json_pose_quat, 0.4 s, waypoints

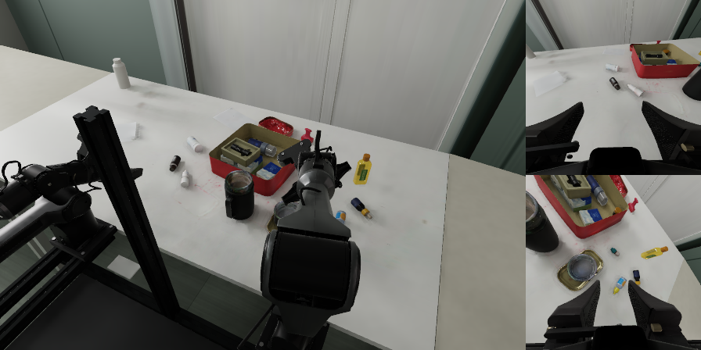R 275 -232 157, 59 11 -80, 65 -66 38, 47. L 166 281 126, 88 -6 -46, -10 -99 -5, 100. Camera -285 -358 703, 67 32 -67, 43 -90 0
{"right": {"position": [0.275, -0.232, 0.157], "rotation": [0.078, 0.858, 0.405, 0.305], "gripper": 0.047}, "left": {"position": [0.166, 0.281, 0.126], "rotation": [0.006, 0.854, -0.053, 0.517], "gripper": 0.100}}

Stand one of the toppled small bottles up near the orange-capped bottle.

{"right": {"position": [0.347, -0.200, 0.139], "rotation": [0.114, 0.753, 0.634, 0.135], "gripper": 0.046}}
